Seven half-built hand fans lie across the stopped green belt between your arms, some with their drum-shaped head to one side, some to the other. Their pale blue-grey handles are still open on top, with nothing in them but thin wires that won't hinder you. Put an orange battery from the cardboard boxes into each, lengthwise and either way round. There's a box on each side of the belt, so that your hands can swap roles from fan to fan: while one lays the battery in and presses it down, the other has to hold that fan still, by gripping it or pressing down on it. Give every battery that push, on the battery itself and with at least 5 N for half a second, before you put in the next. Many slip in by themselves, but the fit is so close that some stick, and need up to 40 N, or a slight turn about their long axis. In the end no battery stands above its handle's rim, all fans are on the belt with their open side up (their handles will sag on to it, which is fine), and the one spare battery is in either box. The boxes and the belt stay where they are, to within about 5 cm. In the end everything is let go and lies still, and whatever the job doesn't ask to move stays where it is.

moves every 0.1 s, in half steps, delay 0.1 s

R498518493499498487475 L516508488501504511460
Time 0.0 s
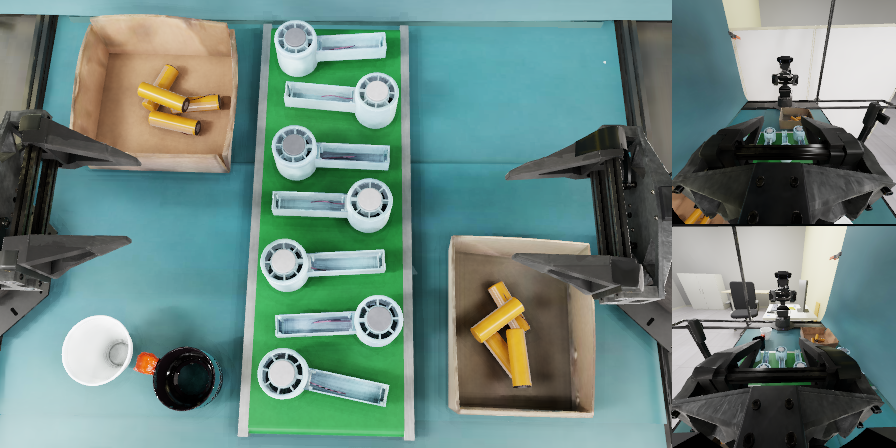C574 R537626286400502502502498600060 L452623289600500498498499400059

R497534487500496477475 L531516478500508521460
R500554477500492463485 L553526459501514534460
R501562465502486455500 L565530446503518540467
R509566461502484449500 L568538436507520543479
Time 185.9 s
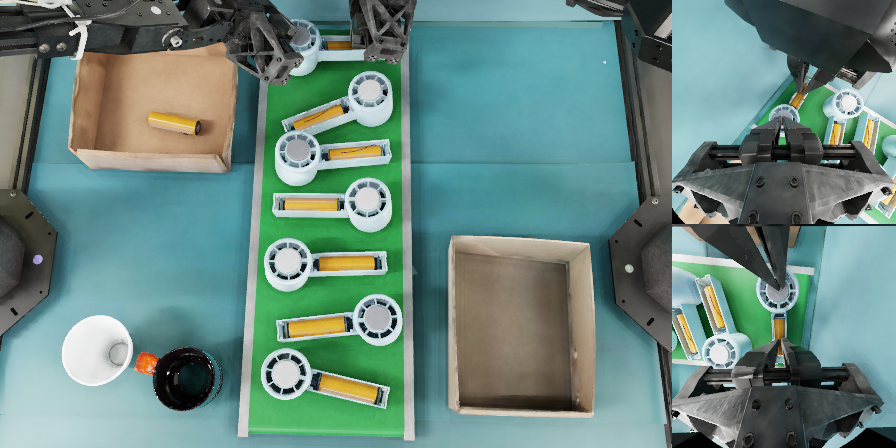C574 R504683366467594497493501600000 L483674365558571541558499419000

R506508502 L488520499496498505500
R506506502 L488520499496500505500
R506508502 L488520499496500505500
R506506502 L488520499496498505500
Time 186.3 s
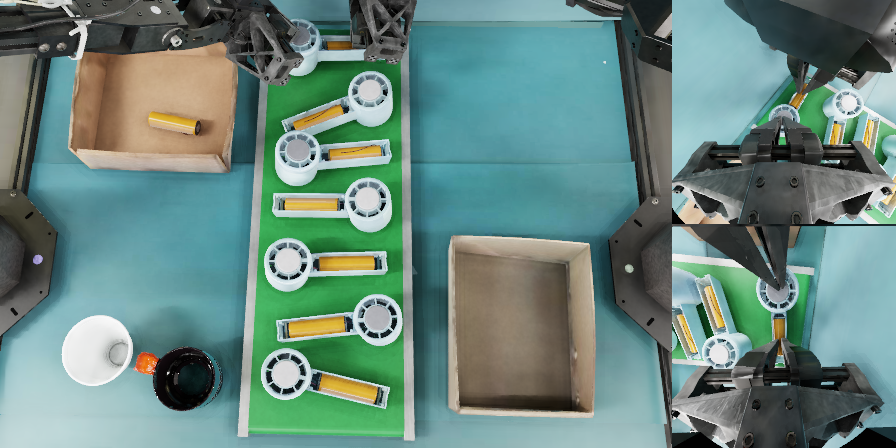C574 R504683366467594497493501600000 L483674365558571541558499419000

R506506502 L488520499496498505500
R506508502 L488520499496498505500
R506506502 L488520499496498505500
R506506502 L488520499496498505500
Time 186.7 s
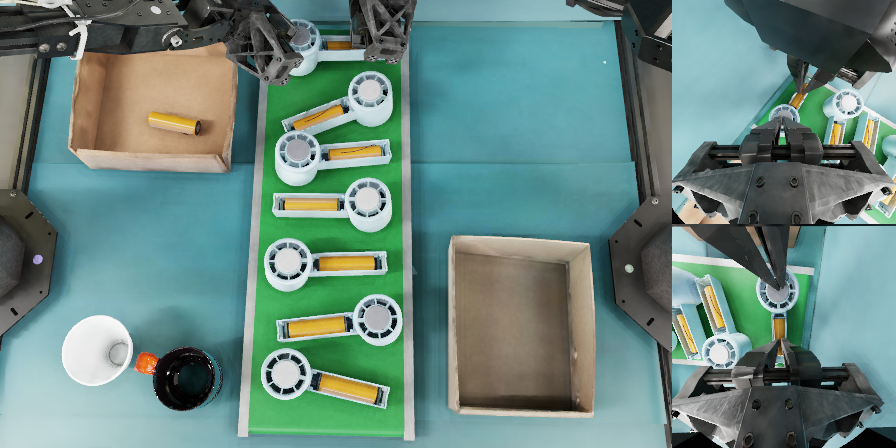C574 R504683366467594497493501600000 L483674365558571541558499419000

R508482502498502499500 L485496496490500512500
R509456505 L484468491486500519500
R513418506498502506500 L470434481480498528500
R511380513502504515500 L461400475480498528500
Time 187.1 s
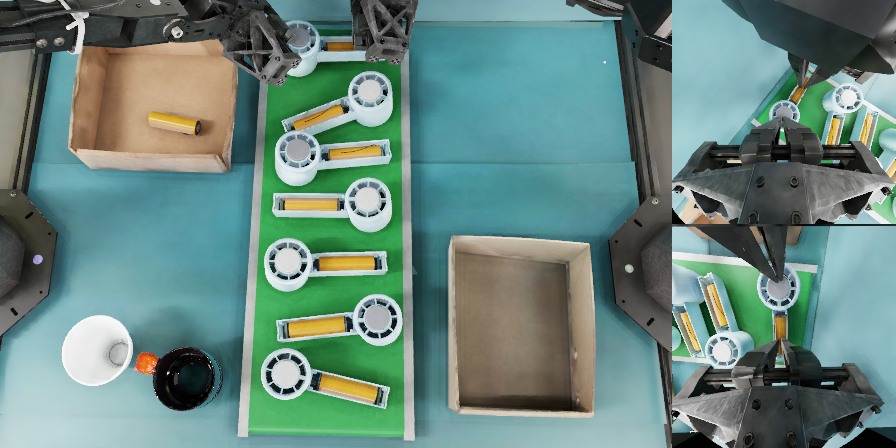C574 R506680364469595493492505600000 L478672362546583532558500419000

R521352506504504522500 L450380465487498517500
R532348497506504524500 L438382456493498509500
R553366475504502524500 L443400459
R568388459502502521500 L448424463
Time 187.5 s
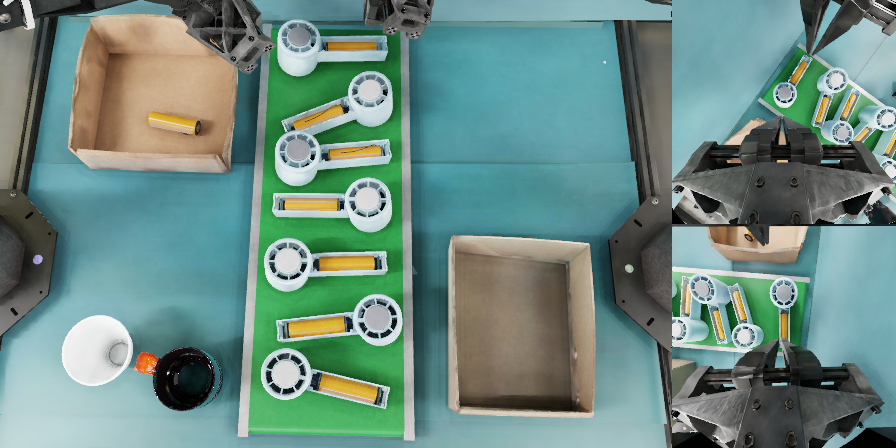C574 R510662362460591494493504600000 L470657356539588528559500419000

R563412460501500517500 L469454477
R553428465502502515500 L487472488
R533452480501502511500 L497486497
R517468492502502509500 L501486498
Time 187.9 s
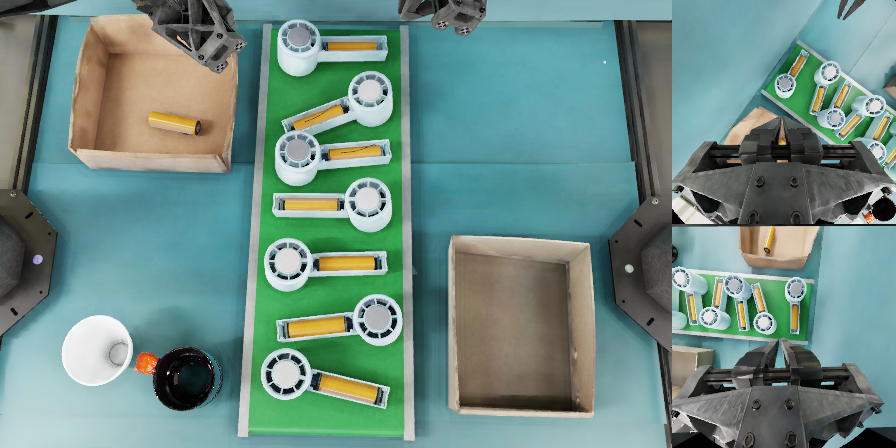C574 R519652356454588494493503600000 L466654353539588528559500419000

R506478502 L502486499
R503482505 L502486499
R503480505 L502486499
R503480505 L500486500
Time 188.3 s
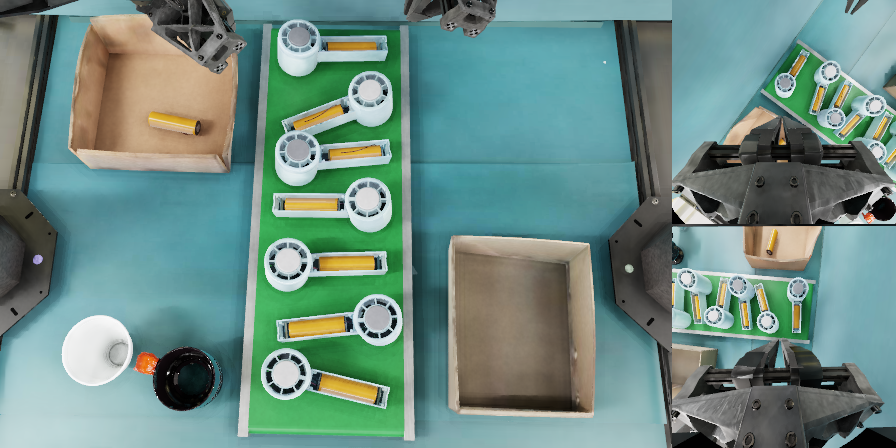C574 R519652355453588493493503600000 L466653353539588528559500419000

R503480505 L500486500
R503480505 L502486501
R503480505 L502490499
R503480505 L502490501
R503484505 L502490501
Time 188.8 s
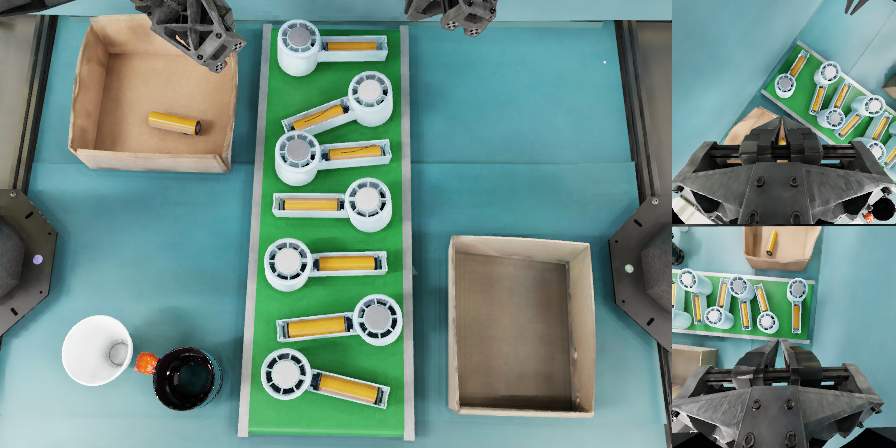C574 R519650356452587494493503600000 L466653353539588528559500419000

R501490502 L502490501
R499494502 L502488501
L502490501
L502488501
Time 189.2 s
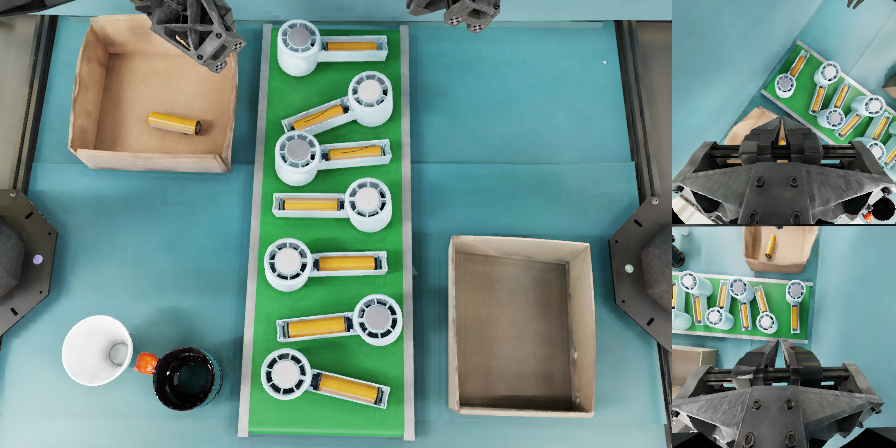C574 R520650356451587495493502600000 L465653353539587528559500419000

L502490501
L502490501
L502490501
L502488501
L502492501
L502492501
L502496501
L502496501
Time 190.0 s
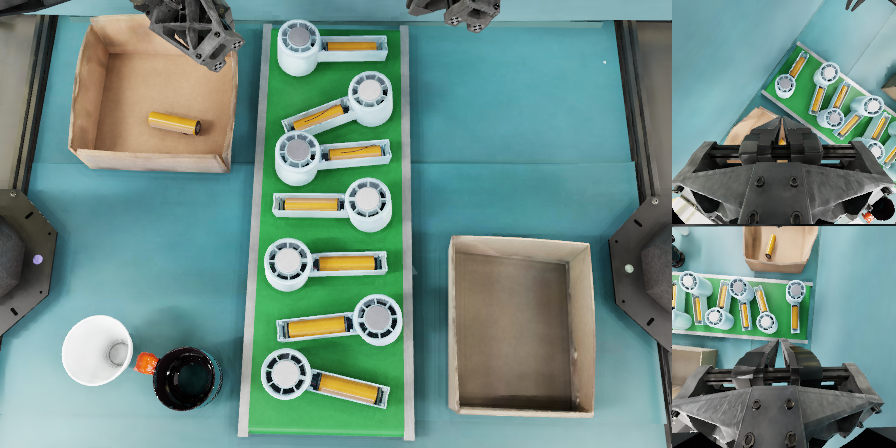C574 R520649356451587495493502600000 L465652353540587529559500419000

L502496501
L502496501
R497486503500500500540 L502498501501500498540
R496474507500500500540 L500500500501500498540
R496480507501500498540 L498500499500500500540
R499492504499502498529 L498502499500500500531
R499504502499500498516 L498504499500500500517
